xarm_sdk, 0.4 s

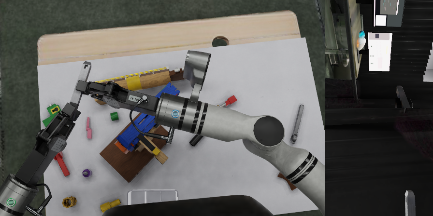R 321 136 388, 37 93 -2, -4 0 -100, 10. L 277 163 389, 80 -60 -3, 4 0 100, 26. Camera 147 14 1018, 19 -2 -98, -11 -99 0
right.set_servo_cartesian([320.8, 135.6, 388.5, -91.0, 2.0, -21.8])
right.set_gripper_position(133)
left.set_servo_cartesian([276.5, 162.7, 388.5, 91.6, 1.4, 52.9])
left.set_gripper_position(354)

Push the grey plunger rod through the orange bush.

right.set_servo_cartesian([320.6, 135.7, 388.2, -90.9, 2.0, -21.8])
right.set_gripper_position(0)
left.set_servo_cartesian([277.5, 161.3, 389.4, 91.5, 1.3, 53.0])
left.set_gripper_position(0)
